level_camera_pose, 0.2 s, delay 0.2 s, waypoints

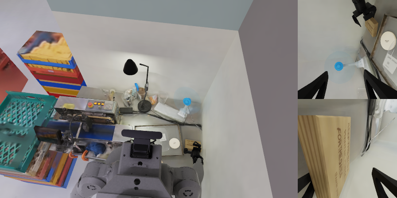R 427 1495 507, 13 58 81, 10 -82 57, 87. L 50 1275 468, 94 23 25, -22 97 -6, 59. Camera 1556, 1 82 57, 100 -1 0
R607874377513558581510418557087 L512819367594523525478597494059

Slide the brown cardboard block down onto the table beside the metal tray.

R607875374513558580510419557090 L512819367594523526478597494060
